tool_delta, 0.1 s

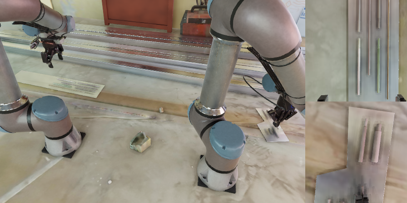R 570 763 725, -1 100 -1, 99 1 15, 3. L -555 678 1122, 0 100 -1, -30 -1 -95, 88. Camera 795, 0 65 76, 100 0 0

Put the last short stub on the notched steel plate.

R468508500499500514497 L500500500500500500500
